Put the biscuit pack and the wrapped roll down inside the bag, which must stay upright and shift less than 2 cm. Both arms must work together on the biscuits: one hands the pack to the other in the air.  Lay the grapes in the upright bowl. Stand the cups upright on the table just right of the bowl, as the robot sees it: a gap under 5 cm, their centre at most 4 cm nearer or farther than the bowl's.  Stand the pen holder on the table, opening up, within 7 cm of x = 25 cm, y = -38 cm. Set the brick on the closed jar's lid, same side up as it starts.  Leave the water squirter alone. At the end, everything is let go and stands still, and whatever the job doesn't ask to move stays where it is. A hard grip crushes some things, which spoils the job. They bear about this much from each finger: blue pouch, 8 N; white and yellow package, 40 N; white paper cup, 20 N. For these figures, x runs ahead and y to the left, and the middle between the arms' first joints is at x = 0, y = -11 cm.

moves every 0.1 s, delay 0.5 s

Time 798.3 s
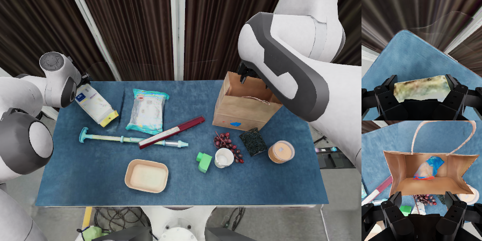C565 R559638345497600500597503475074e556552227 L380703385479593530582500557076e412584272

R469493484506510509500 L536482474488501495490
R467493483506511510500 L537481472487501495490
R463492483507512511500 L542479469486500494490
R470494485506510509500 L534481474488500496490
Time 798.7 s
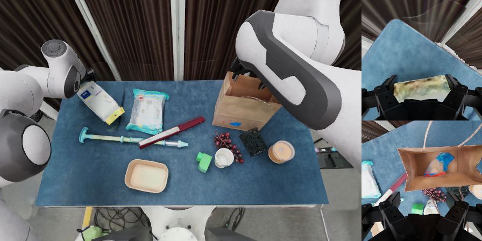C565 R551635344489599504594511467076e557551223 L389697383484596521581501558076e414579270

R469493484505510509500 L535479475488501496490
R468492483505511511500 L536479474487500495490
R464491483505512512500 L541478473486500494490
R471494484505510509500 L532481477489500496490
